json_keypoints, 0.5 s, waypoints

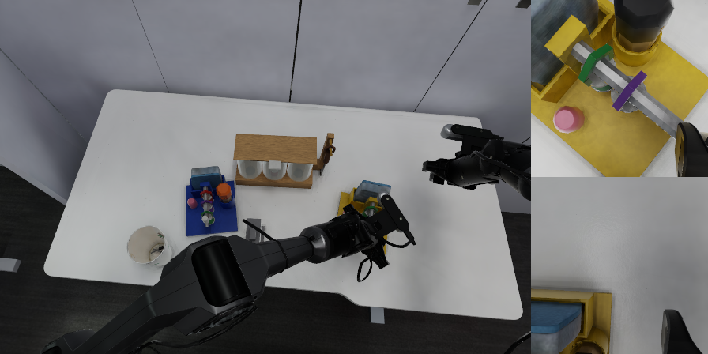R 437 -351 180, 30 -2 -95, -12 -99 -1, 34. L 303 -201 115, 26 -43 -86, -86 -51 0, 13. Camera 83 24 858, 42 4 -91, 9 -100 0
{"right": {"points": [400.2, -347.8, 294.2, 439.7, -323.7, 180.2, 433.3, -377.4, 179.5]}, "left": {"points": [272.3, -149.2, 218.8, 289.2, -209.6, 115.2, 317.1, -192.8, 115.1]}}

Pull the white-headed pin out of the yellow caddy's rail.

{"right": {"points": [397.8, -336.0, 293.7, 435.3, -311.5, 179.0, 428.1, -365.4, 178.1]}, "left": {"points": [263.2, -143.7, 250.2, 283.2, -202.5, 146.7, 305.4, -189.1, 146.7]}}
